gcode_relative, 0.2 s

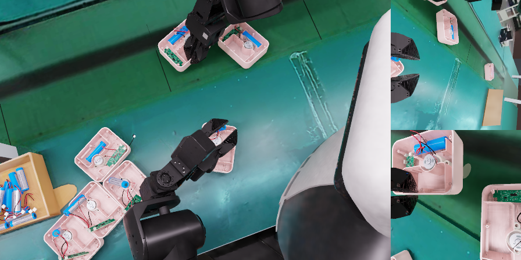R 429 -156 72, 5 34 -94, -99 17 1, 2. L 233 -44 156, -15 -84 -53, -98 18 0, 23. Camera 207 125 943, 11 -15 -98, -80 -60 0

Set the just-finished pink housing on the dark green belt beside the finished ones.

T1 G91 G1 X13.2 Y-0.2 Z-8.5 A0.0 B0.0 C0.0 S0.0
T2 G91 G1 X0.0 Y0.0 Z0.0 A0.0 B0.0 C0.0 S23.4
